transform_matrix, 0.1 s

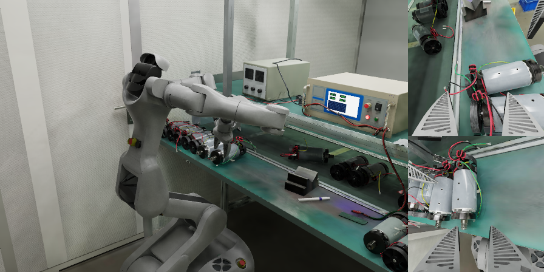R 249 29 106, 25 41 -87, 7 -91 -41, 65. L 442 160 122, 10 -52 -85, -97 14 -20, 119. Base. Camera -917 -1226 815, 60 72 -34, 77 -64 0
right matrix: 0.965 0.070 0.252 0.249 -0.042 -0.909 0.414 0.029 0.258 -0.410 -0.875 0.106; gripper: 0.065
left matrix: -0.221 -0.970 0.099 0.442 -0.844 0.139 -0.518 0.160 0.489 -0.198 -0.850 0.122; gripper: 0.119
base: 0.000 0.000 0.000

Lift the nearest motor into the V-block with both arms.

right matrix: 0.965 0.072 0.251 0.251 -0.042 -0.906 0.420 0.037 0.258 -0.416 -0.872 0.110; gripper: 0.060
left matrix: -0.251 -0.963 0.098 0.452 -0.843 0.167 -0.510 0.157 0.475 -0.211 -0.854 0.129
